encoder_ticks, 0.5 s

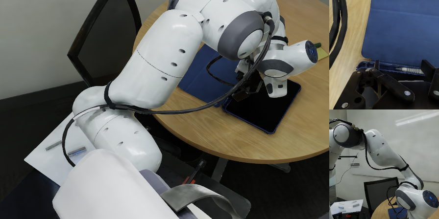R joints -18 41 1 -110 40 127 32, 546 -50 7, -7 58 -81, 99 14 2, 81. Camera -333 -362 1120, 48 34 -81, 57 -82 0
1841,2512,2065,796,2506,3496,2416,81

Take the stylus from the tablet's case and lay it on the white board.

1916,2540,2036,948,2296,3423,2390,67
